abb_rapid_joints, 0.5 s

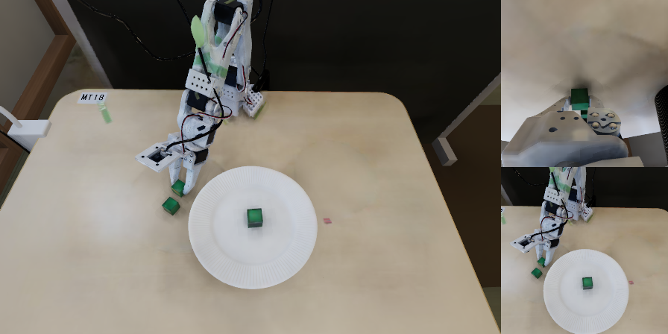R joints 29 -10 59 4 86, 199 -104 17, 51 -29 -81, 56 82 6, 19. Camera 441 -11 456, -54 6 -84, 5 100 4
MoveAbsJ [28.6,-9.9,58.6,4.1,86.0], vmax, fine, tool0;
g_MoveTo 18.9;

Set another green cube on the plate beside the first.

MoveAbsJ [25.7,-25.4,50.7,27.9,87.0], vmax, fine, tool0;
g_MoveTo 0.0;
